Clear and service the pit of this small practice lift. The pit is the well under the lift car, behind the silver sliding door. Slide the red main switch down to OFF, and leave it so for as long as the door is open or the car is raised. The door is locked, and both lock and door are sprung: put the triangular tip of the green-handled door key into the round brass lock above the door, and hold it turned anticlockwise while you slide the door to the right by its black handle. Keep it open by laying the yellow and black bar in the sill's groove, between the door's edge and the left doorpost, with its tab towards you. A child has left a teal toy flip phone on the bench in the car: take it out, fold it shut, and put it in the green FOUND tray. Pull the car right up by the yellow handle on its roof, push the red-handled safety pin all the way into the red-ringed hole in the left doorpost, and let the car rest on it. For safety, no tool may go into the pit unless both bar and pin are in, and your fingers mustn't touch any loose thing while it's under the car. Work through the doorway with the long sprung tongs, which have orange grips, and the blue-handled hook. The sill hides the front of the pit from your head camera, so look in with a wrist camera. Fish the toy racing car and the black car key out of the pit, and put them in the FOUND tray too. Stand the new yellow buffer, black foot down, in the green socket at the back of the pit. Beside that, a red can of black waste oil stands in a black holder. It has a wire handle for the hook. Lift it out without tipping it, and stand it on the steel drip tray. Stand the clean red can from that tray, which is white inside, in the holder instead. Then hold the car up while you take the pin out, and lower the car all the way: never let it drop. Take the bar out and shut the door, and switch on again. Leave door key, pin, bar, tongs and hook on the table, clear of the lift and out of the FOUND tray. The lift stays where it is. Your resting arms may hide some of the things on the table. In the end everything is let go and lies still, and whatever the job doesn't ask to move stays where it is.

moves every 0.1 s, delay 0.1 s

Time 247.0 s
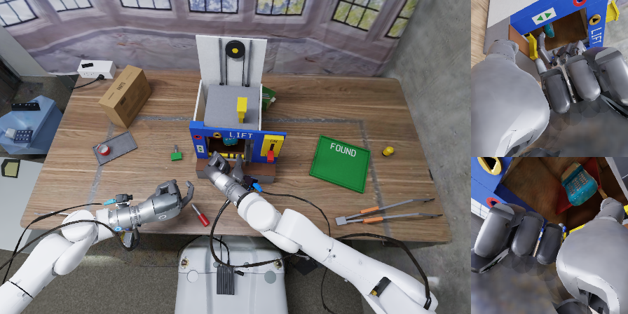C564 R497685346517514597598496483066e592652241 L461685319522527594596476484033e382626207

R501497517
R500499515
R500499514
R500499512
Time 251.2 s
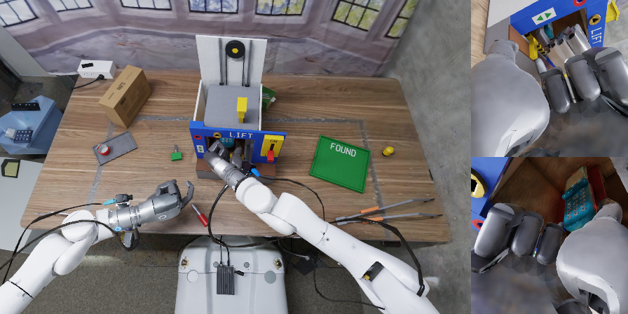C564 R497684356519514597598496481060e589651247 L461685319522527594596476484033e382626207

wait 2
R499501502500497500500
R499501503500494500500
R502501506501494500500
R502501507501494499500
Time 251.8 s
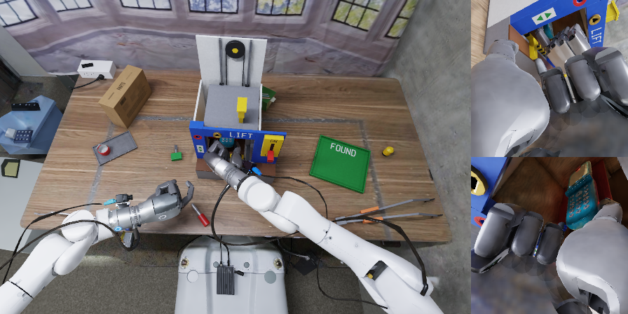C564 R496684356513514598599497487060e591650248 L461685319522527594596476484033e382626207

R501501504500496499500
R502500503
hold
hold
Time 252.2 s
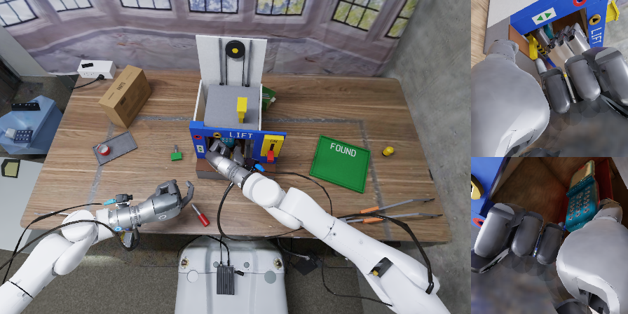C564 R496684357509514599600496491060e593648249 L461685319522527594596476484033e382626207

hold
R501500501500500500460 L500500500500500500465
R501500500500500500460 L500500500500500500465
R500500500500500500460 L500500500500500500495
R500500500500500500460
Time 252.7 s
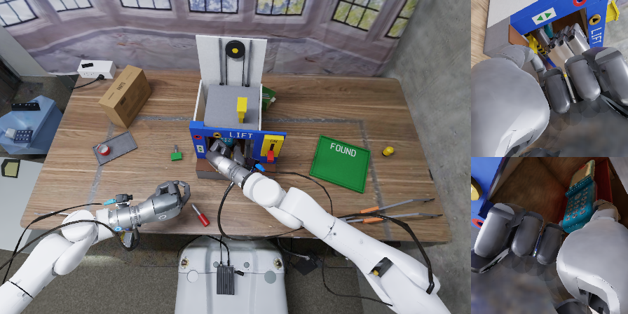C564 R496684357509514599600496491048e593648249 L461685319522527594596476484000e382626207

R500500500500500500460
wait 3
R500497498
R500494496
R499493487
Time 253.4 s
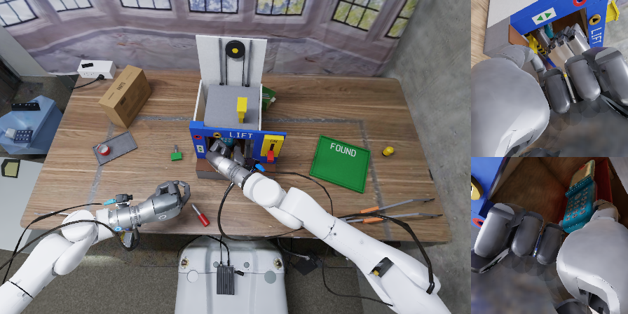C564 R496684357509514599600496491048e593648248 L461685319522527594596476484000e382626207

R499492479
R497497468
R497499463
R498501469
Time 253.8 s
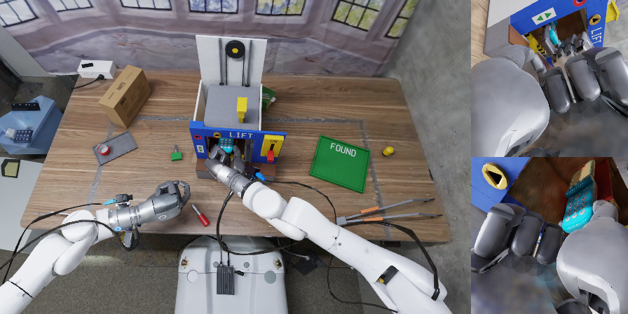C564 R496681348510513599600496491048e596648245 L461685319522527594596476484000e382626207

R499501468500496500490
R502499465500493500490
R502500470500493500490
R505499471500490500490
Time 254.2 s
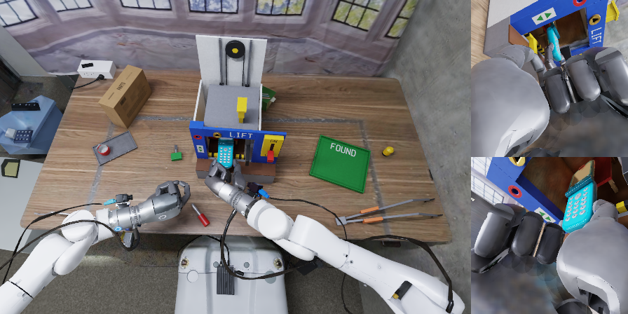C564 R496682335503514599600496497048e603646238 L461685319522527594596476484000e382626207

R508497468500485500490
R512497470500482500490e538462490
R513497474501482499490
R512497480502482498490 L506501498502504501500
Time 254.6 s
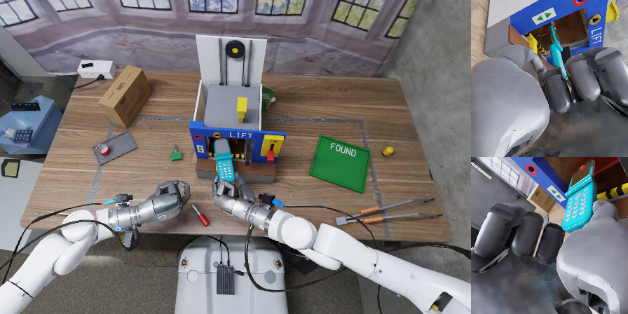C564 R498681323481514597598497520048e615636234 L461685319522527594596476484000e382626207

R510497483502482498490 L512501496505507503500
R512498487502483498490 L518501496507509505500
R512498489502484498490 L521501494508510506500
R509498495501490499490 L515500496505507503500
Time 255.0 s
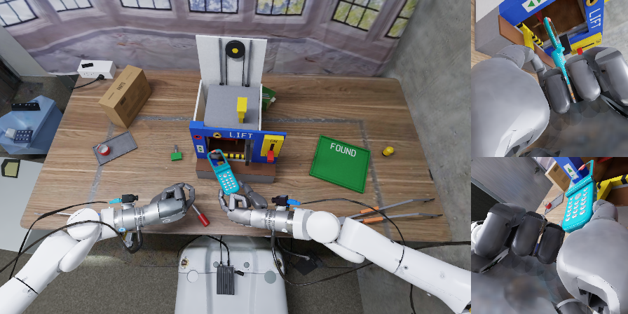C564 R501680314456514589589495545048e622625232 L466685317531521593595484472000e383628209

R507498497501492499490 L513499497504506502500
R505498494501491499490 L512500497505506504500
R505498495501492499490 L512500497505506503500e499498510
R504498497501494499490 L511499497504505502500e498498510
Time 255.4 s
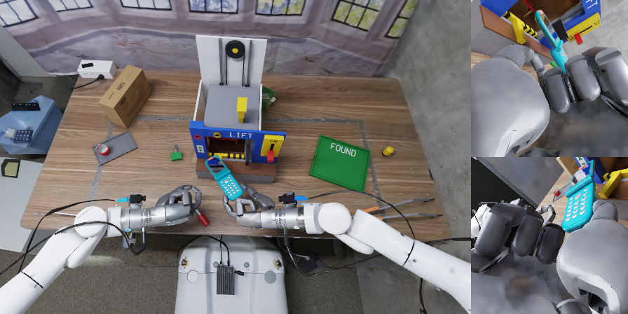C564 R503680310444514582582493557048e623621233 L472685315539516591592491462000e384629211

R503498499501496500490 L506501499502503502500
R503498499501496500490e499503497 L505501499502503502500
R503499497501496500490e499504496 L506501498503504502500
R502499496501496500490 L507500498503504502500
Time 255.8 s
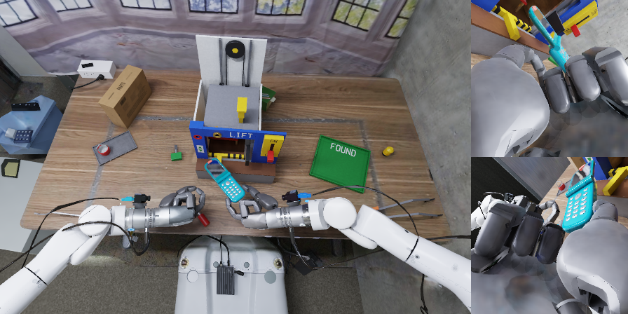C564 R505680309438514578577492563048e624621233 L475686314543514589590495457000e384629214

R502500495501495500490 L507500499502503502500
R501499498501497500490 L505500499
L503500499e498496505
R499498501 Le498496505
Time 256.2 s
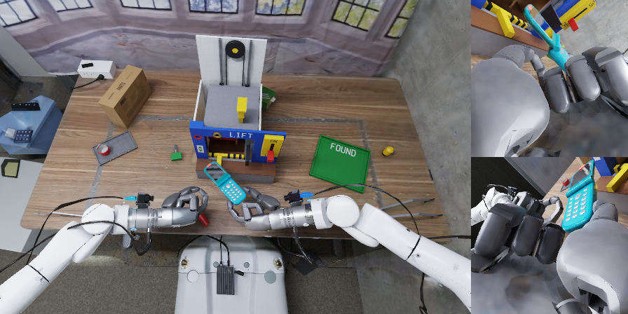C564 R506680307435513575574492567048e624621232 L477686313546513588589498454000e384630215

hold
hold
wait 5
L504501506500501500500
L507501513
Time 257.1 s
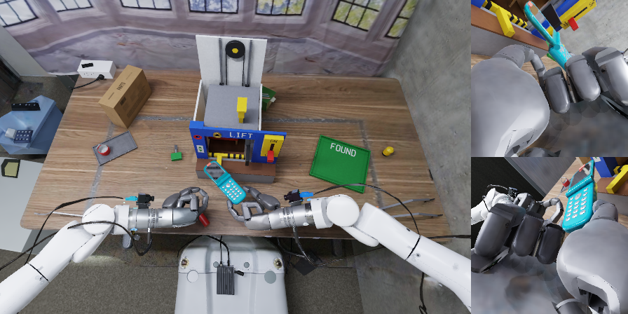C564 R505680308435513575574491567048e623621233 L477686314546513588588498453000e384630216

L511502520
L514503524500502500500
L513499524e508508526
L509495524499501500500e504500527
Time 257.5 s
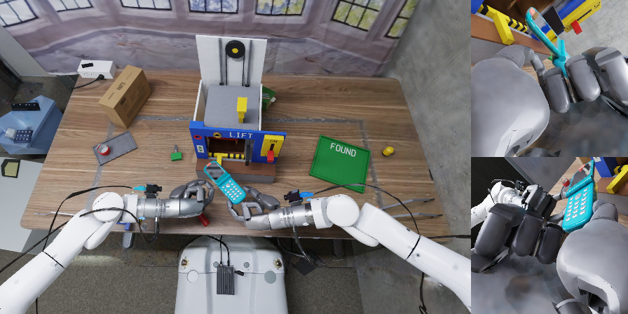C564 R505680308435513575574491567048e623621233 L482687321548513587587498452000e387635222

L504488516499502501500
L501481510498503500500
L502473503498503499500
L503469499498503498500e489479509
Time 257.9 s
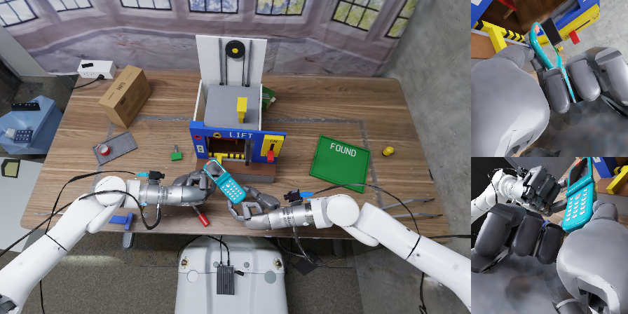C564 R505679308435513575574491566048e623621233 L483682326550516585586496450000e387633229

L508469492498504498500e489477508
R501502499 L512471488498505498500
L516479483497505498500
L517485481497505498500
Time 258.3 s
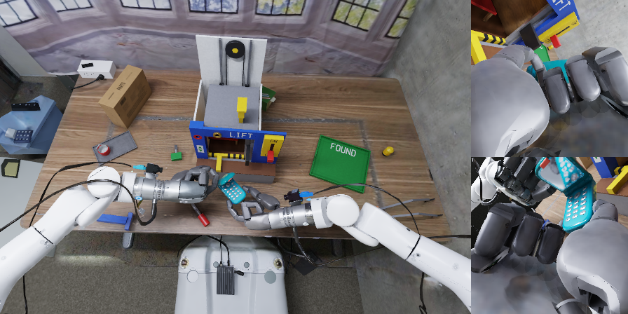C564 R505679308435513575574491567048e623621233 L487670323555518582584491446000e384626231

L519492479497505498500
L519498478497505498500
L512501486497503499500e499497503
L511506488497503499500e501499505
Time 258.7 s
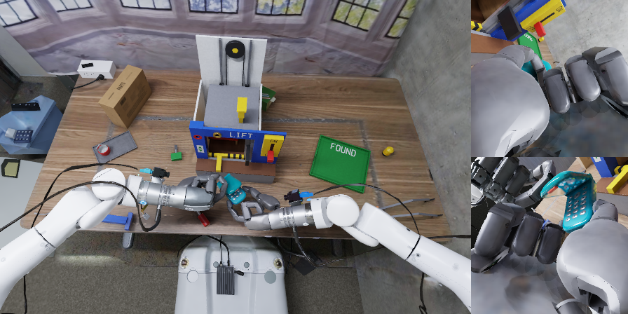C564 R505679308435513574574491567048e623621233 L493667316560519577580487441000e384625231

L510510489498503499500
L511511488498503499500
L506507493
L504507495498502499500
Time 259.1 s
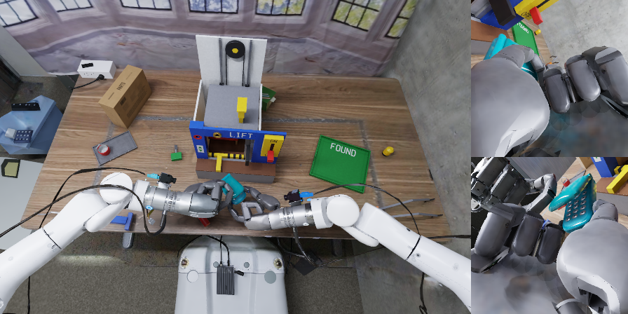C564 R505679308435513574574491567048e624621233 L497670312563520575577484439000e384626232

L503508496
L504509496e501499505
L504507497499501500500e500497506
L502508497
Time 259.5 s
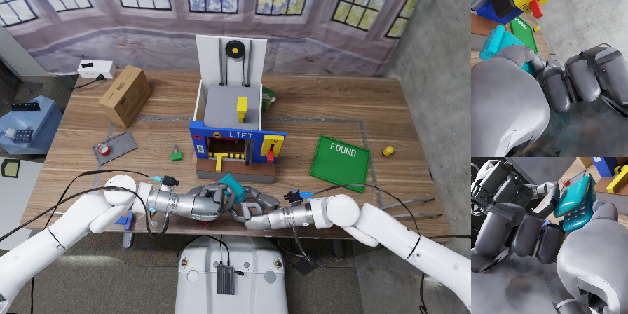C564 R505679308435513574574491567048e624621233 L499673310565521573576482438000e385627233

L501507498
L501508498
L501506499
L500504499
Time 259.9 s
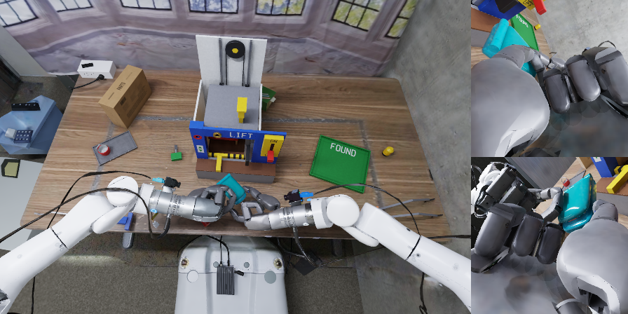C564 R505679308435513574574491567048e624621233 L499675310565521573576482438000e385627234

L500502499e499497504
L500502499e499496504
L499502499
hold
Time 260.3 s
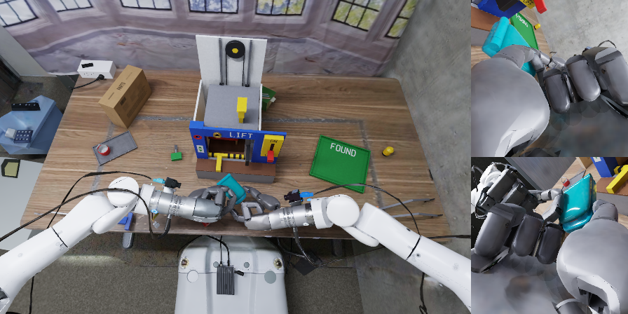C564 R505679308435513574574491567048e624621233 L499675310565521573576482437000e385627235

hold
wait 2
L496493496499500500540
L493486493498498500540
L491484493496494502524
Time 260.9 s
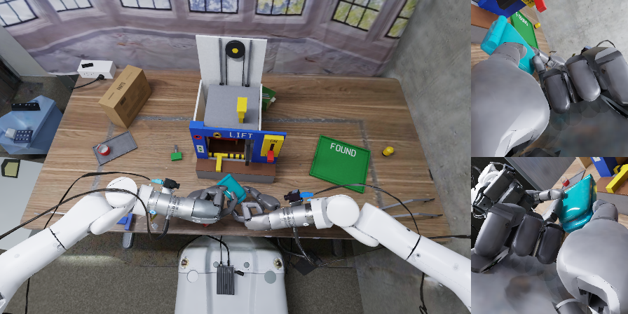C564 R506680308435513575574491567048e624621232 L498674308565523573576481438025e384624234

L490487493494491503505
R512502502500503501490 L493492493493488503500
R524505504500507502490 L494498494491486504500
R535512505499510502490 L496500493491488503500
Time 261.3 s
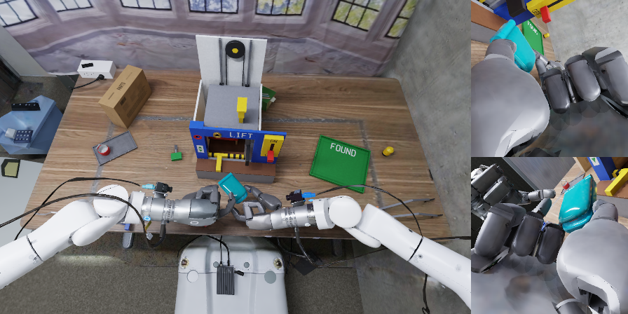C564 R508679309437511577576492564048e624620231 L494671307551533580586479454038e379614230

R537514504499510503490e506492481 L497499495493490503500
R536514504499510503490e505494482 L497499496494491503500
R536514503498510503490 L497498497495491502500e498494493
R537514503499510502490 L497499497494491502500e499496493
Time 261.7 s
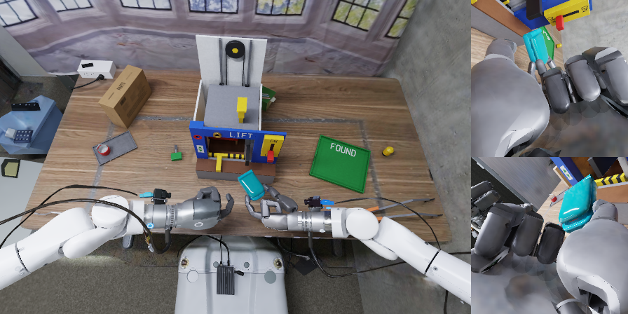C564 R522682311447508585585497553048e627616225 L492671306536544582593479471038e377608228

R538513504499510502490 L497499497494491502500
R524510501499506501490 L499497499497495501500
R524511503499507501490 L499498498497495502500
R530510507499509502490e500501489 L497499499495491503500
